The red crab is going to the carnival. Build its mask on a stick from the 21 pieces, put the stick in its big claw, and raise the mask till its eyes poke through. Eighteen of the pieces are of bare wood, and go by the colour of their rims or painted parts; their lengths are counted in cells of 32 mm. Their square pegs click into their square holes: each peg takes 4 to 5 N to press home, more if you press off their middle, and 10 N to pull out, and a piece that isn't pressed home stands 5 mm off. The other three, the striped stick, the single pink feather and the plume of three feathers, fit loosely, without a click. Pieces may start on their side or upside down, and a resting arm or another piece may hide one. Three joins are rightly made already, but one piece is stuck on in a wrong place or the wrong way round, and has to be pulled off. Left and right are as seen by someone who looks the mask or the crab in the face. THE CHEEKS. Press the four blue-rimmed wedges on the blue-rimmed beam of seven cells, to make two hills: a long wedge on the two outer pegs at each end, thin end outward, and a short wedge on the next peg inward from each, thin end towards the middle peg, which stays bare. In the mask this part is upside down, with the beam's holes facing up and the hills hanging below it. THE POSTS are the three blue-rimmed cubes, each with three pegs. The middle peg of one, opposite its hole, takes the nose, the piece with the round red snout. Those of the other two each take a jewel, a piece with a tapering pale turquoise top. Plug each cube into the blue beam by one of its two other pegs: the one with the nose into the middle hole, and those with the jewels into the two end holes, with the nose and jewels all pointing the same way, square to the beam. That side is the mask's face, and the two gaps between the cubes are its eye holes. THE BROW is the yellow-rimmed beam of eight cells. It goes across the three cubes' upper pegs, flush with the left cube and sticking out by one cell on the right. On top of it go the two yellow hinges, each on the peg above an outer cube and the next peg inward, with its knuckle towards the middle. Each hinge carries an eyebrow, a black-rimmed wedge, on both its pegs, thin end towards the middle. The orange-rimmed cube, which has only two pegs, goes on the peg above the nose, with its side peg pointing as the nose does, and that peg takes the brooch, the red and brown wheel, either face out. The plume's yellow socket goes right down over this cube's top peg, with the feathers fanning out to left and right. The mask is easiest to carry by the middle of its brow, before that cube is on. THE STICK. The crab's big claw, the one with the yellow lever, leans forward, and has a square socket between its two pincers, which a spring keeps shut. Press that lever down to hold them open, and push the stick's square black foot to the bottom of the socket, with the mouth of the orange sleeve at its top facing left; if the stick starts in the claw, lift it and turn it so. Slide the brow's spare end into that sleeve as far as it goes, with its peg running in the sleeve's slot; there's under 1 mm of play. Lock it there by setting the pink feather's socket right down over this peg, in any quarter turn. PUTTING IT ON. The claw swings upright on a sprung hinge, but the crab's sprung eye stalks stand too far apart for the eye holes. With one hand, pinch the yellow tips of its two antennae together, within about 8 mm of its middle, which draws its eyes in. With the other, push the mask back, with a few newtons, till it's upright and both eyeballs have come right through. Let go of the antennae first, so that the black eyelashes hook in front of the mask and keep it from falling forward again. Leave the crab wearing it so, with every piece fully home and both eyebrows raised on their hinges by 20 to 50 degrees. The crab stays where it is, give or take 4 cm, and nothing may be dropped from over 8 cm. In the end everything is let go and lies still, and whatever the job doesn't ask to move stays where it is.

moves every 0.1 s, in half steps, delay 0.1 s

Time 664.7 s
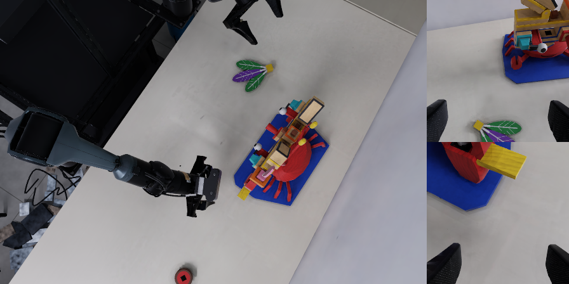C578 R501721260553585496484506401070 L534667359558566452433505426091

R444500432508500524500 L477548546493496500500
R446500435506500523500 L477548544493496500500
R445498434506502523500 L476550542493496500500
R444498432505504524500 L476552542494496499500
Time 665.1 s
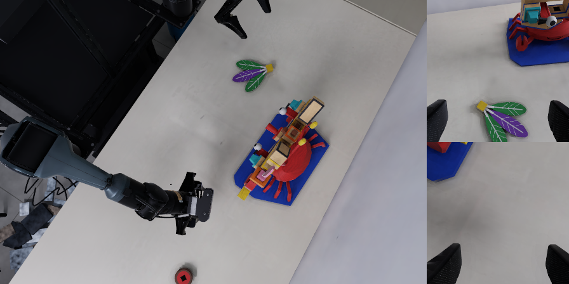C578 R493720251543590500483508402070 L530675367558566452434504425091

R447498432505504524500 L476550539494494499500
R449500429504504522500 L482544533494494499500
R449504426506506523500 L485540528492494499500
R451508429505506521500 L488534524492494499500
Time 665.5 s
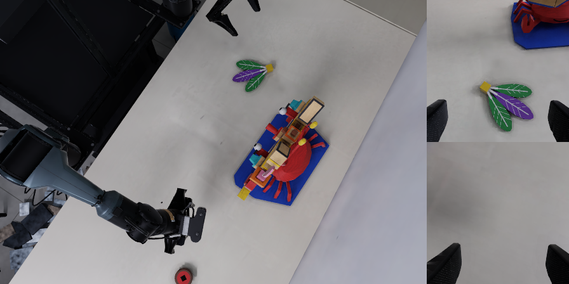C578 R484718239532595501480508402070 L525685375559566453435503424091

R460508423504506519500 L492522513494496499500
R466508418503508518500 L497510507494496499500
R472508419502508516500 L502502503494496499500
R480510418501508514500 L504498499494496499500
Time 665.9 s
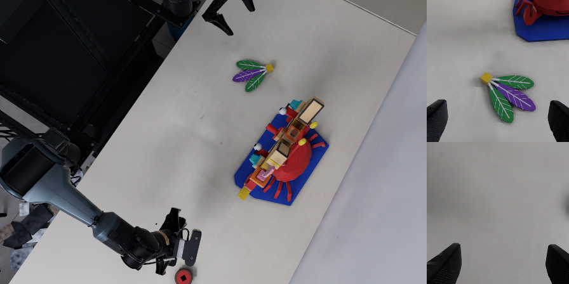C578 R479717228524597501476507403070 L523689377560565452436503424091

R490512414499506513500 L506498498494498499500
R493514419498506511500 L505496496494498499500
R498518422497506507500 L505496496
R501520430496506505500 L505494496
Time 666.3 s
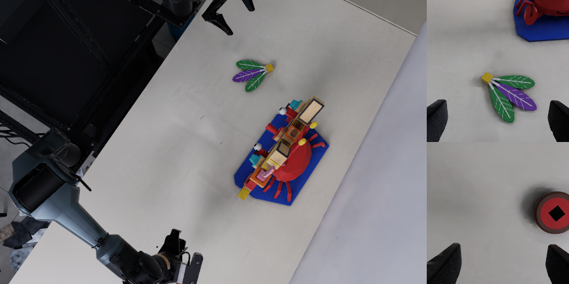C578 R479718214519598499473504404070 L523689377560564452435503424091

R503520436498506504500 L508494497496496501500
R502518452498504504500 L508494497496496501500
R499522461 L508496497496496501500
R499526468 L506494495496496501500
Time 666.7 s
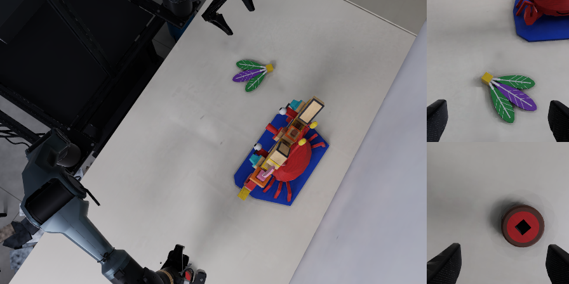C578 R480719205519598495471501404070 L523689377560564452435503424091

R499528474500504503500 L506494495496496501500
R498526477 L508494497496496501500
R498524477 L506494495
R500518480 L506494495
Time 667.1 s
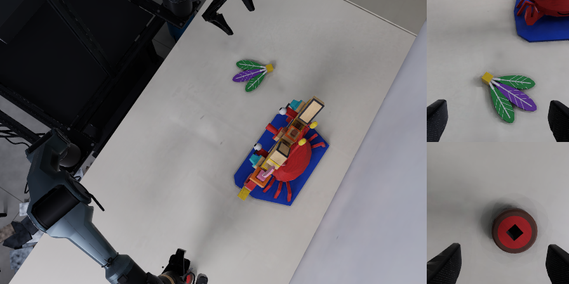C578 R481722203518598496471501404070 L523689377560564452436503423091

R498520484 L506494495
R499524486 L506494495
R499524486 L506494495
R499520486 L506494495
